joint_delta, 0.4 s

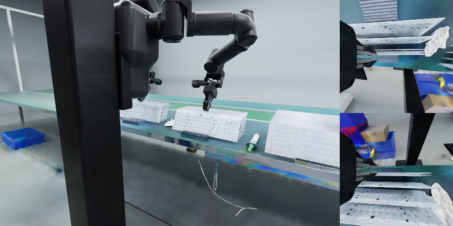R joints -94 -58 117 -118 -27 55 77, 276 -270 140, -54 1 -84, 84 -2 -54, 10. L joints -93 51 -113 -105 26 53 -80, 336 253 140, -52 -4 -85, -85 -7 52, 10. Camera -649 -621 321, 83 52 -21, 54 -84 0

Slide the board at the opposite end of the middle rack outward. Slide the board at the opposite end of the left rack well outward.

R507501501503499498492499 L508501499501501497507501
